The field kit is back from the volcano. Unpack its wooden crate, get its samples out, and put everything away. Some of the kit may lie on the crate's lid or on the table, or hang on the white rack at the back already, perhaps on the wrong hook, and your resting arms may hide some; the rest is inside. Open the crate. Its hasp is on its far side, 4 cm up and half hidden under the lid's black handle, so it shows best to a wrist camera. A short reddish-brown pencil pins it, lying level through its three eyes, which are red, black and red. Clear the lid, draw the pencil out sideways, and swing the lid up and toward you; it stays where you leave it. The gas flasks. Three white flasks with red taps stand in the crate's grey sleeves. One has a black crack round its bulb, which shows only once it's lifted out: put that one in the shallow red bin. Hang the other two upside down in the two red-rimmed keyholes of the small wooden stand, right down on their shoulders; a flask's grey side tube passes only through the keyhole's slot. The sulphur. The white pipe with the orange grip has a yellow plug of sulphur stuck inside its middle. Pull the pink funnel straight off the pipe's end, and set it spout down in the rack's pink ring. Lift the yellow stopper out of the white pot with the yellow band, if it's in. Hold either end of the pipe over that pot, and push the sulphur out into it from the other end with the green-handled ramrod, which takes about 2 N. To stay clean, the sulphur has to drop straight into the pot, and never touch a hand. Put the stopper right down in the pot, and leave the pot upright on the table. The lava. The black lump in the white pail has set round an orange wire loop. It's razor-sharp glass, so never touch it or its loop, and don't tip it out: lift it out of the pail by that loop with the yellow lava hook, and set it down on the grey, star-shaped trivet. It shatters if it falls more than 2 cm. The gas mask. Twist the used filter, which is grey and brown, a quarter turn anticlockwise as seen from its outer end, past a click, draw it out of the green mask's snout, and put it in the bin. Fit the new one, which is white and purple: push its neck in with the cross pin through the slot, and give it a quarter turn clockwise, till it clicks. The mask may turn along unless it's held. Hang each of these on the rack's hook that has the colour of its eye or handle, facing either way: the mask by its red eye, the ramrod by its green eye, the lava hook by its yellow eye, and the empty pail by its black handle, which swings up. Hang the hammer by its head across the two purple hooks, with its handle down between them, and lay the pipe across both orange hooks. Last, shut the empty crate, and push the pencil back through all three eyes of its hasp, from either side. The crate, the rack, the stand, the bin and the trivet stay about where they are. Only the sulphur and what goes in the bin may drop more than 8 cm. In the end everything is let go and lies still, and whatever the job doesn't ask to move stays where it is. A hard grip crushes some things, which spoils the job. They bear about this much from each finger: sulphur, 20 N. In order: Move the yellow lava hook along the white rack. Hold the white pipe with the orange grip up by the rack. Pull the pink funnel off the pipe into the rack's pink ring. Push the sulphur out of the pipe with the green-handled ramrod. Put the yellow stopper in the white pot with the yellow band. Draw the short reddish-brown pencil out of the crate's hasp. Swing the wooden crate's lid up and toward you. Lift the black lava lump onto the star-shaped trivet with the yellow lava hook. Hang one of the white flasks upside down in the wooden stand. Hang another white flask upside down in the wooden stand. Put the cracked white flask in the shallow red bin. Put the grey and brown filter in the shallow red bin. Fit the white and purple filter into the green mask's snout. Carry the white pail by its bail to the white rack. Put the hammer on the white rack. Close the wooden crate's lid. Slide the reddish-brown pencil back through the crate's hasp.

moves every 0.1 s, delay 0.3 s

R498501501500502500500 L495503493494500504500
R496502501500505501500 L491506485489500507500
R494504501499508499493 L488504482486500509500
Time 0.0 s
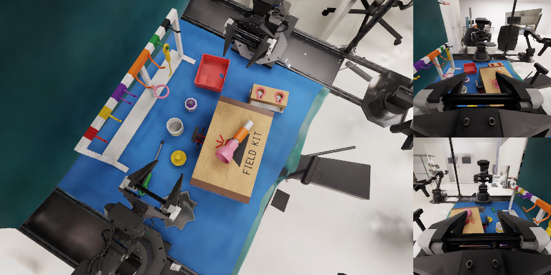C575 R522649347452500412412499548069 L480650273549506587587498451068

R493507501498509497493 L486501481486499509500
R488511504497514496493 L486501481486499510500
R483514506498519497500 L486501480486500510500
R481516507499522497494 L488500479485501510500
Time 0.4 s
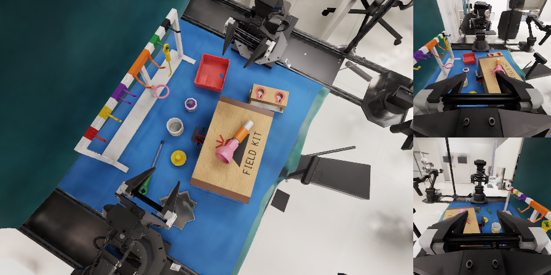C575 R521650348447499415415494553064 L477654268548523585587498451068

R481517507499523498500 L488500479485501509500
R481515508499524500495 L493498486491501506500
R481513508500523501500 L498496494497501502500
R482510506499523501495 L501494498
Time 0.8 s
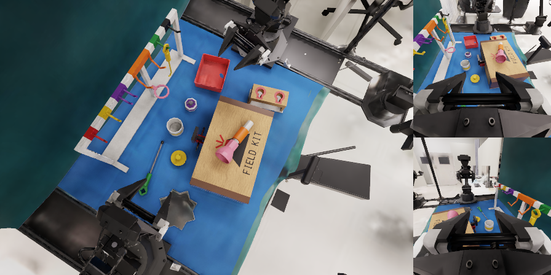C575 R516654349430499429429498570056 L472656261543545579588499452068

R482508506498523501500 L501493500
R483508505497522502494 L501493500
R483509505498522502500 L501493500
R483509505498522501494 L501495500
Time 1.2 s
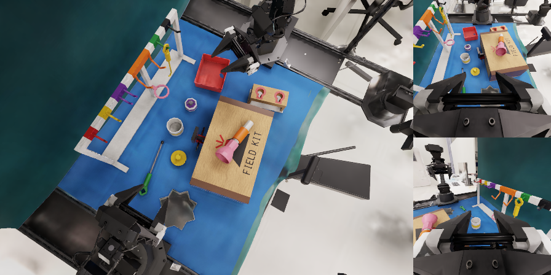C575 R509661352412500452452496588050 L471657259541551575588500452068

R482509506498523501500 L501497500
R481509508497523501500
R481510509497524502500
R481510508498523502500
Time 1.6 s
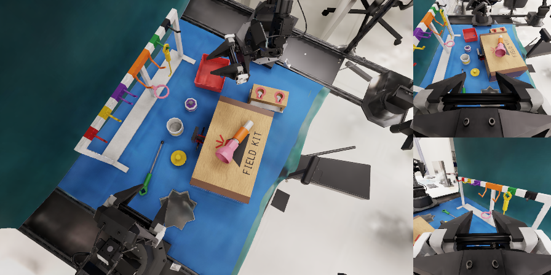C575 R503666354403499477477496597043 L471656259542550576588500452068

R481510508498523502500
R482510509498523501500
R482510509497523501500
R482510508497524502500
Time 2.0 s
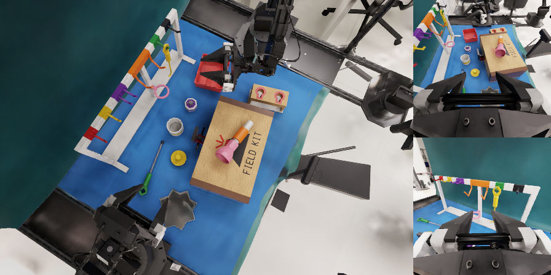C575 R496671356400498505505496600042 L471655259542550576588500452068

R482510508497524502500
R476506512497518502500
R470502516497513502500
R478498513498507502500
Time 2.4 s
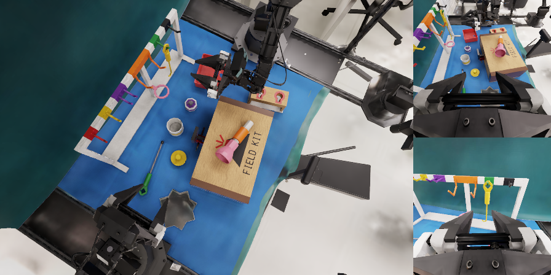C575 R490676359405497532533496594042 L471655259542550576588500452068

R489496506498503502500
R497494500497500502500
R499494498497499502500
R499494498497499502500
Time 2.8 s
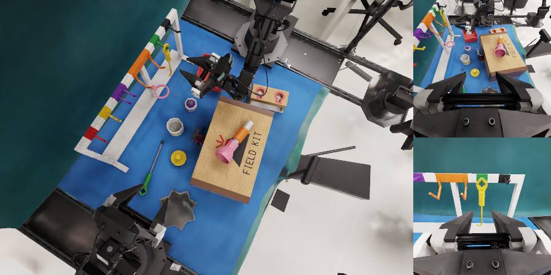C575 R483679363412496547547496588042 L471655259542550576588500452068

R499493498497499502500
R499494498
R499495500
R499496500
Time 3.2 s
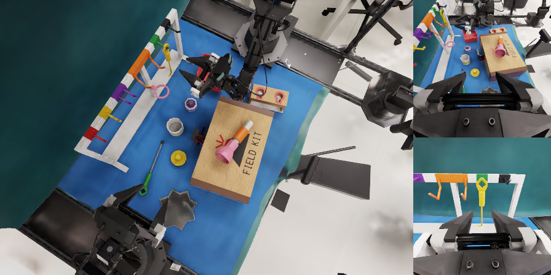C575 R482679363412496547547497588042 L471655259542550576588500452068

R500497500
hold
hold
hold
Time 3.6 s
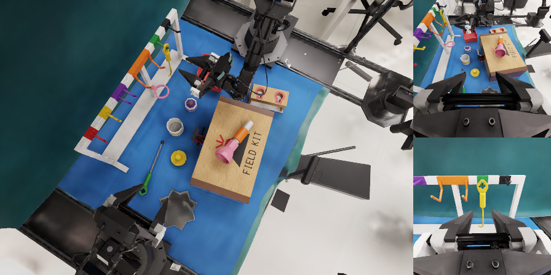C575 R482678363411496546546499589042 L471655259542550576588500452068

hold
R491501505
R482500509
R485500509
R485500510
R486501509501499499500
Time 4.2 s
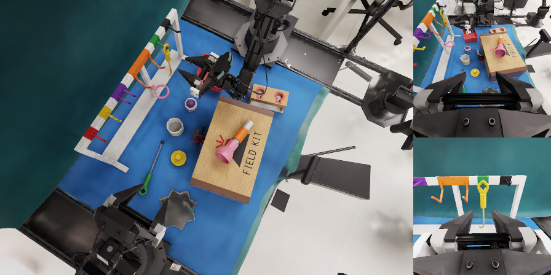C575 R482678363411496546546499589042 L471655259542550576588500452068

R485500510
R490501509
R492501507
R493501506
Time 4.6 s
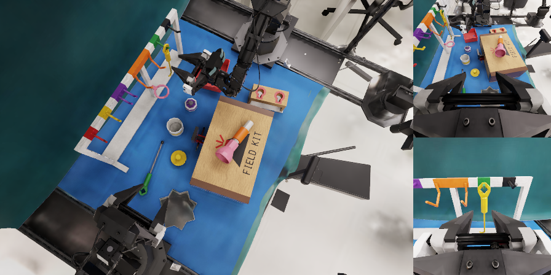C575 R475677365411497545545500589042 L471655259542550576588500452068

R492501507
R492501507
R492501507
R493501507
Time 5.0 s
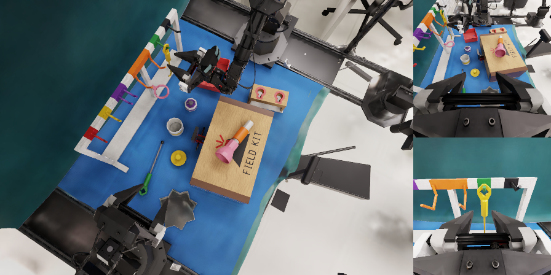C575 R472677367411497545545500589042 L471655259542550576588500452068

R495501506
R497501504
R499501503
R500501502
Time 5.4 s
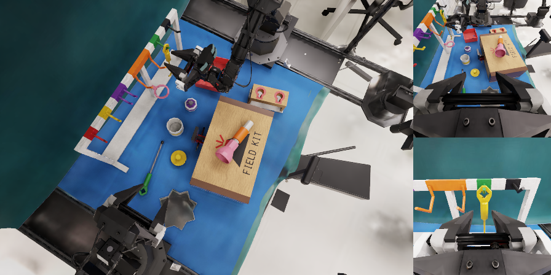C575 R469677369411497545545499589042 L471655259542550576588500452068

R500501503
R500501503
R500501503
hold
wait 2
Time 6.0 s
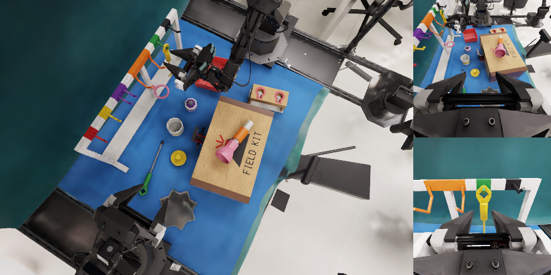C575 R469677369411497545545499589042 L471655259542550576588500452068

hold
R500501500500499500465
R500500500500499500465
R500500500500500500479
R500500500500500500491
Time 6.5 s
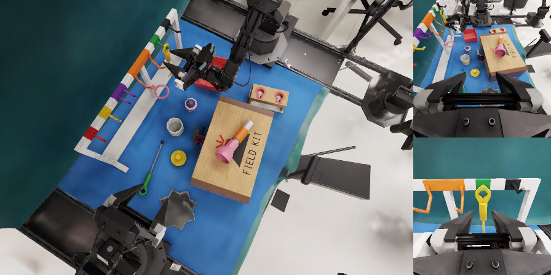C575 R469678369411497545545499589035 L471655259542550576588500452068

R500500500500500500491
R500500500500500500491
R501497499499500498490
R503495498497500496490
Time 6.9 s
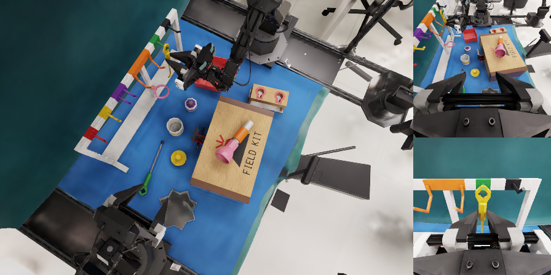C575 R469678369411497545545498589017 L471655259542550576588500452068

R502496498497500496490
R502498497
R501499497
R501499496
R504498494498499497490
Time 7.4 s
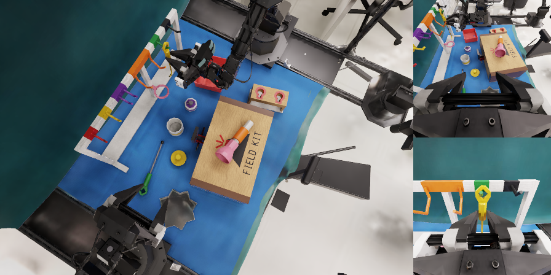C575 R469677370411501546546498589017 L471655259542550576588500452068

R507497492497499495490
R509495491496499494490
R509495490496499494490
R510494490495499495490
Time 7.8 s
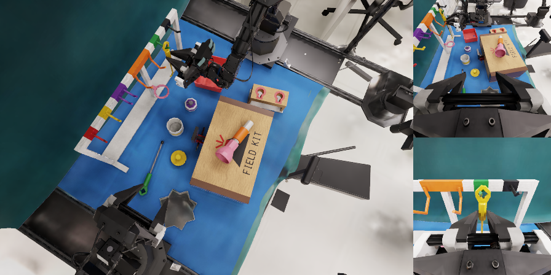C575 R470677370411503546546498589017 L471655259542550576588500452068

R509493491495499496490
R509493491497499497490
R509494491498499498490
R509491491
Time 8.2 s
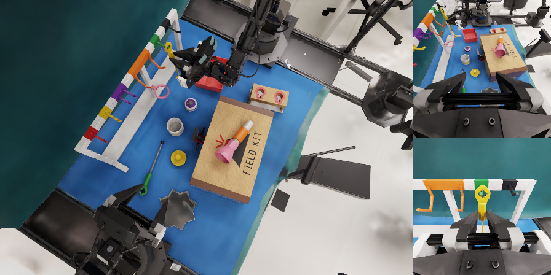C575 R473675368412512545546498589017 L471655259542550576588500452068

R510489490
R513482489
R516476487
R511481489
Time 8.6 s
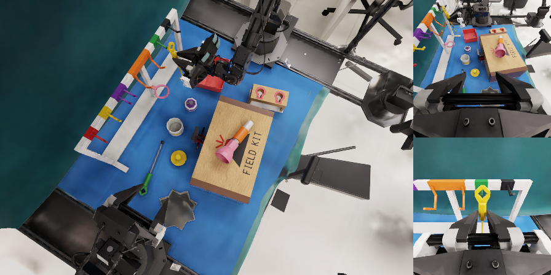C575 R476673367412515545545498589017 L471655259542550576588500452068

R505491493
R501497496
R501498496
R501498496
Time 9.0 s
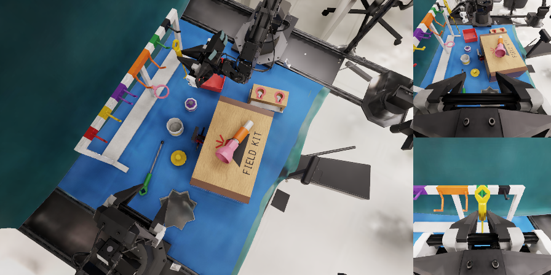C575 R480667364412515545545499589017 L471655259542550576588500452068

R500498495
R500499497
R500500498
hold
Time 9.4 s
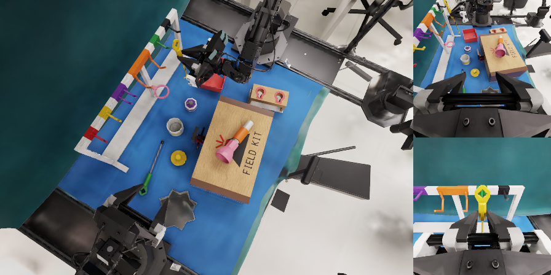C575 R480667364412515545545499589017 L471655259542550576588500452068

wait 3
R491503480501498499490
R481505461501496499490
R475507449500494499490
R472507447500494500490
R471507447500494500490
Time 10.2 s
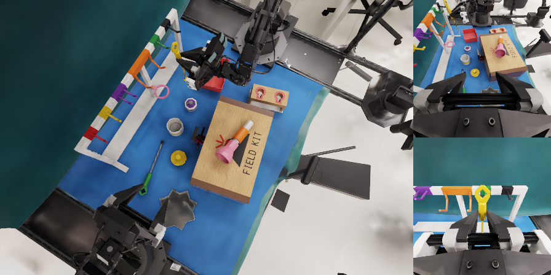C575 R480666362412515544544499590017 L471655259542550576588500452068

R471507448499495500490
R470506449499495500490
R469505450499495500490
R469504450499495500490
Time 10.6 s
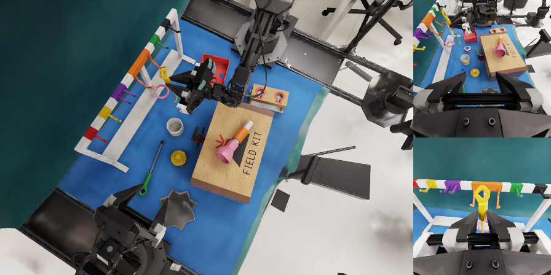C575 R471669339408516536536498593017 L471655259542550576588500452068

R469504450499495500490
R469503450499495500490
R468501450498494500490
R465501469498496500490
